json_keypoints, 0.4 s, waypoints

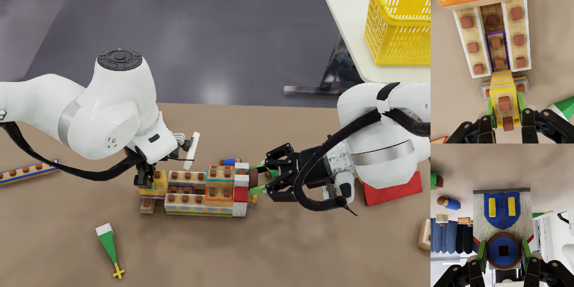R 454 -104 96, 1 87 -49, -100 1 0, 51. L 455 138 84, 0 0 -100, -100 0 0, 32. Camera 12 -32 778, 62 3 -78, 4 -100 0
{"right": {"points": [452.7, -208.5, 155.0, 489.5, -104.4, 95.9, 418.0, -103.8, 95.8]}, "left": {"points": [454.1, 137.7, 203.6, 428.7, 138.0, 83.5, 480.6, 138.1, 83.8]}}

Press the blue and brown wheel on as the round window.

{"right": {"points": [452.7, -210.2, 154.8, 472.1, -105.8, 95.9, 434.9, -105.5, 95.9]}, "left": {"points": [453.3, 136.5, 203.5, 441.3, 136.4, 83.4, 466.6, 136.5, 83.5]}}
